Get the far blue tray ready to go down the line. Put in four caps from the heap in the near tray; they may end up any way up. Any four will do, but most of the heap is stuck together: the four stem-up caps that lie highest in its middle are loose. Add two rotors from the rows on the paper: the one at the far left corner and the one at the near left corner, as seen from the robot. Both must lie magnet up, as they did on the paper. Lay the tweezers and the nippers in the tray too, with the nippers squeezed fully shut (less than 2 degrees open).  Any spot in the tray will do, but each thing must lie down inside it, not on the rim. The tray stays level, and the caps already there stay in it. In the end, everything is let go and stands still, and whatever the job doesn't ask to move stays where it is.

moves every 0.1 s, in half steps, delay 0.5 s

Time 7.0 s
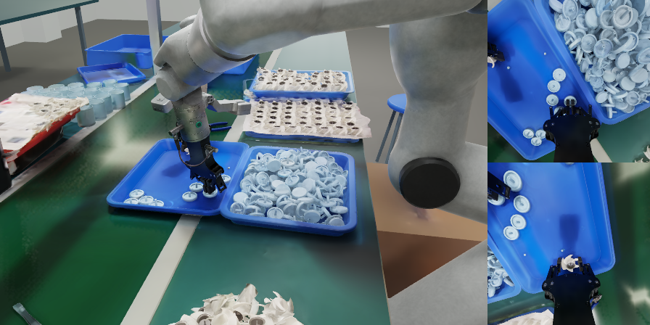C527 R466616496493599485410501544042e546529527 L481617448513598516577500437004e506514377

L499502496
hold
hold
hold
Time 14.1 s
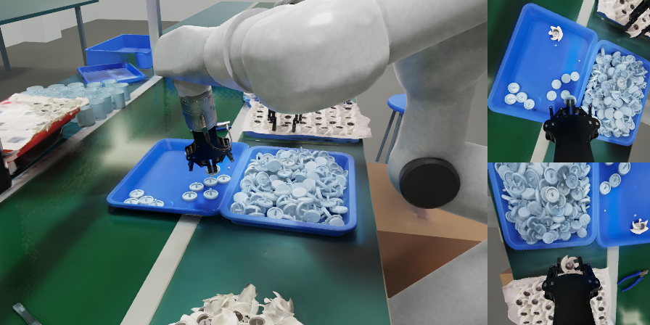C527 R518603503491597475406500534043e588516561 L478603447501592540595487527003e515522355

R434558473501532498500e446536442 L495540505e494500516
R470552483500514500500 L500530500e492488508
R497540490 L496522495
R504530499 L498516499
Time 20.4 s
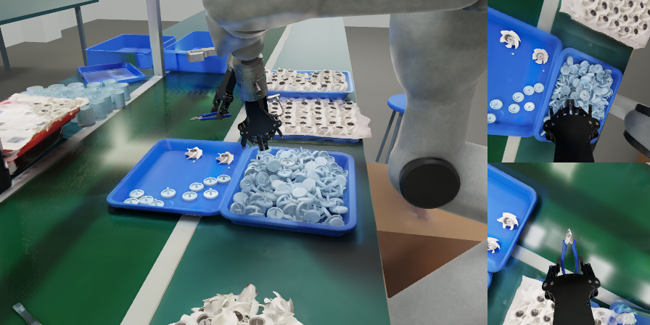C527 R478609548463592485465501594045e578518558 L510598462516595526596479519004e505506372

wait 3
R495498466500488500490 L484502488503510503498
R491498430500478500490 L468506474506518507498
R485498388500466500490 L443512454510524512498
R485500367500460500490 L429514441513532515498e509464460
R483498357500458500490 L420516431515534515498
R483498357500458500490 L417516428516536514498
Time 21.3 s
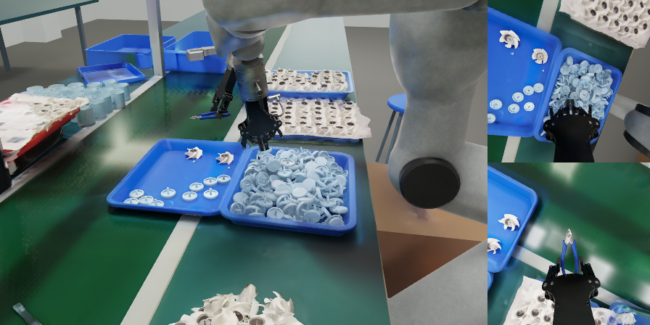C527 R478609546463592484462501593045e576518558 L510598462516595527597480514004e506505371

R483496357498458501490e444516458 L417522428518536512498
R483496357500456500490e440516450 L420528429519534509498
R484502357498458501490 L434544442514526504498
R484506357500458500490 L452558453509518502498
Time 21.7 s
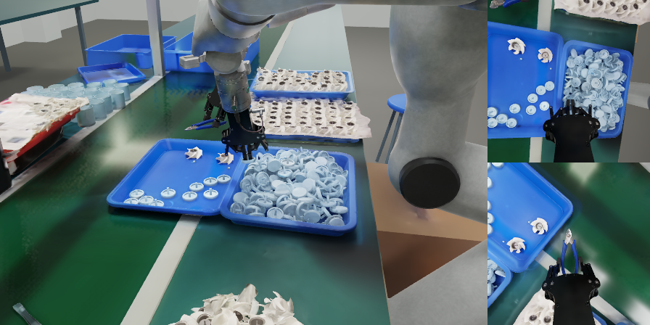C527 R475609522469592475440501580045e569519554 L498601452514593533599489489004e507501365

R487524389500468500490 L477552477504508501498e500544506
R489538416500476500490 L493544490e501536504
R497544461502488499490 L500528500
R502538485 L498522499
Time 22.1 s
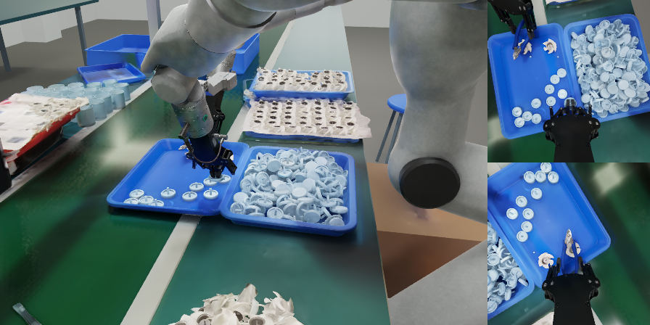C527 R472608493477591466418501558045e558521545 L482606440518589542593499463004e509502360

R502528501 L498516499
R502520499 L498512499
R501512498 L498508499501500502514
R502508499 L498504499501500502512
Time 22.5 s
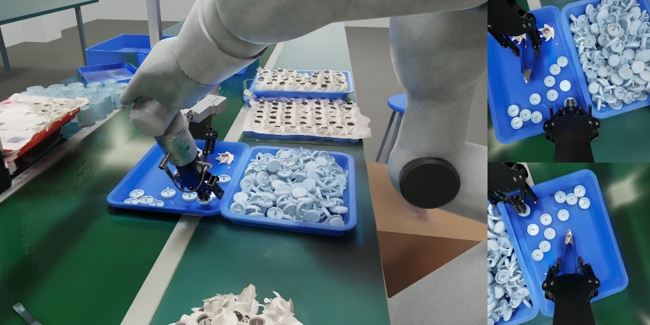C527 R470613476483591463409501542045e549523535 L480614437520588543591499459004e508508362

R502506499500500500514 L499502498498500501508
R502506499500500500513
R500506500502500499510
R501504502
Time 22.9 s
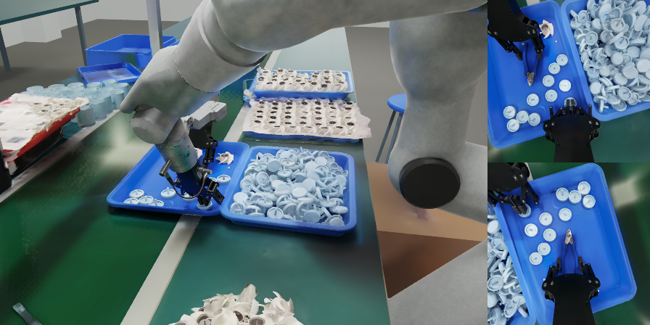C527 R470617476483591463409501542045e549525533 L479617437519588543591500459005e508510363

hold
hold
hold
R500484500 L499472498
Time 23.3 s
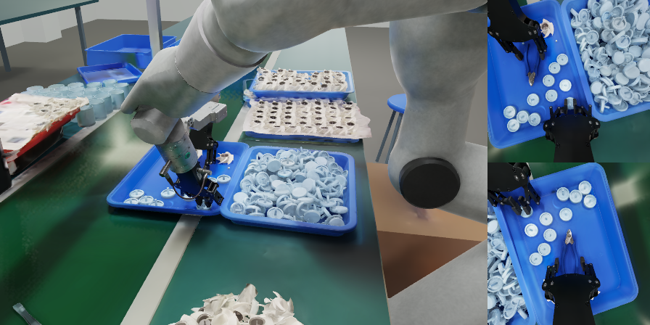C527 R470618476483591463409501542056e549525533 L479617437519588543591500459014e508509362

R500468500 L499446498
R513448496498490499500 L469444457504478499500
R530436489498482499500 L443454416506458498500
R553444483501466498460 L428478385504448501508
R574456475503452495460 L429494387506448500508e549514424
R582468473503448497471 L431504382506446500506e550522434
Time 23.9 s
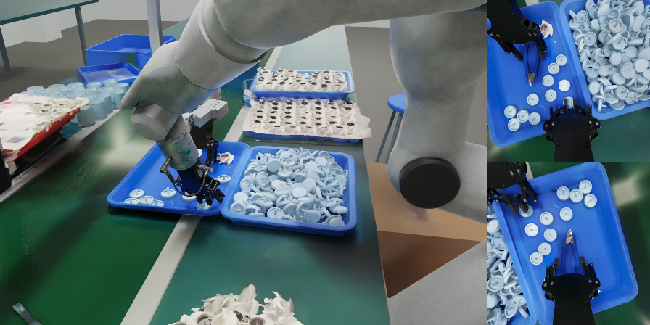C527 R470615476484592464409501542056e549523534 L480612436519589542591499459014e510507359

R584472472501446498490 L430506378506446500500
R587476471503446495500 L430506378506446500500
R586476472503446497500 L428506379504446501500
R586478467503448497500e493480496 L430506376504446501500
